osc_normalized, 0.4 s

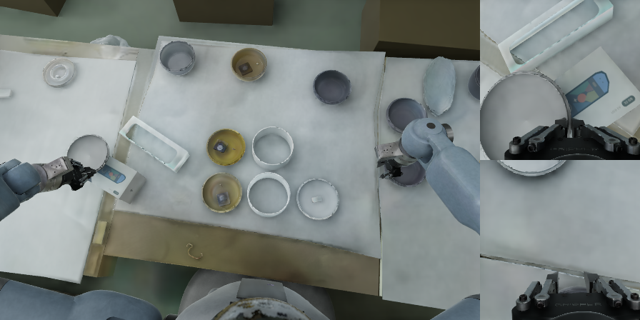R 480 -362 68, 0 0 -100, 97 24 0, 34. L 365 560 146, 35 -8 -93, -82 -52 -26, 8. Camera 142 13 1132, 30 8 -95, 11 -99 -5

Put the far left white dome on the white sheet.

[0.162, -0.309, 0.015, 0.002, 0.004, -0.035, 0.31, 0.068, -0.356, 0.003, 0.008, 0.002, -0.134, 1.00]
